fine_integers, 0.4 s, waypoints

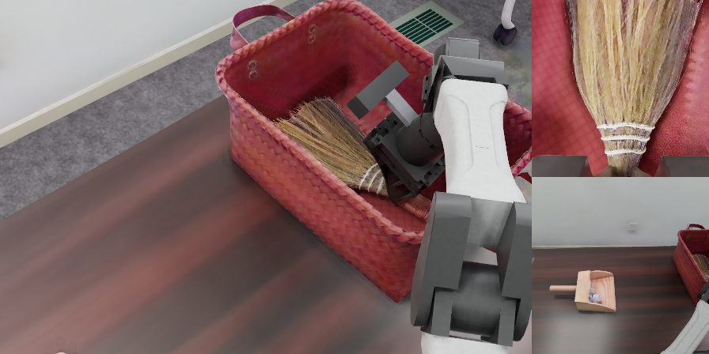R 511 -159 24, 35 31 -88, 62 -79 -3, 16. Camera -21 142 777, 62 -13 -78, -21 -98 0
51094,-15895,2365,-27232,-9251,-6631,1557

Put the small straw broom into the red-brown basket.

51218,-15636,2905,-27279,-9491,-6519,0
